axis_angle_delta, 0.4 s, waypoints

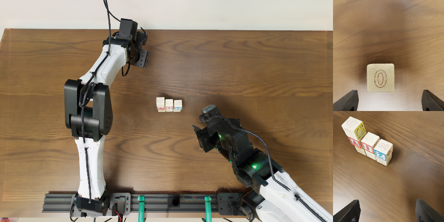R 254 -91 138, 66 38 -65, 50 -87 0, 54. L 560 142 57, 42 -14 -89, -29 -96 1, 60. Camera 68 33 790, 34 -1 -94, 0 -100 1

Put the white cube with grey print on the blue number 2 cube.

right rotation: 0.31 -0.28 -0.91 0.1; gripper: 5.4
left position: 0.6 0.9 0.3; rotation: 0.32 -0.45 0.83 2.4; gripper: 6.0
